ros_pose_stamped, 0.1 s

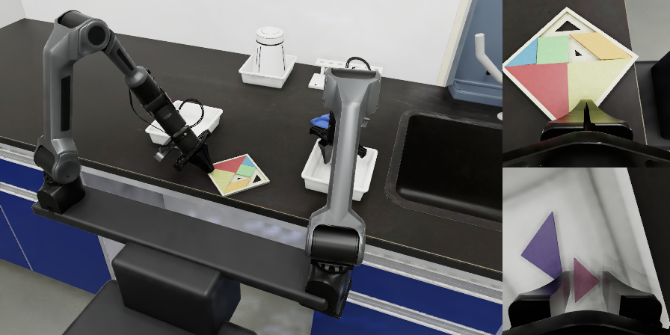R 419 -216 20, -2 1 -100, 35 94 0, 36. L 263 84 23, 3 -59 -81, -100 0 -4, 0. Camera -515 -365 730, 72 30 -62, 39 -92 0
right_pose: {position: {x: 0.4188, y: -0.2162, z: 0.0204}, orientation: {x: -0.179, y: -0.984, z: -0.002, w: 0.009}}
right_gripper: {position: 0.0363}
left_pose: {position: {x: 0.2634, y: 0.0838, z: 0.0227}, orientation: {x: 0.668, y: -0.678, z: 0.230, w: 0.205}}
left_gripper: {position: 0.0000}

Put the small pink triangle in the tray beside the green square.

right_pose: {position: {x: 0.4209, y: -0.2163, z: 0.0162}, orientation: {x: -0.180, y: -0.984, z: -0.005, w: 0.001}}
right_gripper: {position: 0.0370}
left_pose: {position: {x: 0.2634, y: 0.0861, z: 0.0189}, orientation: {x: 0.670, y: -0.679, z: 0.224, w: 0.199}}
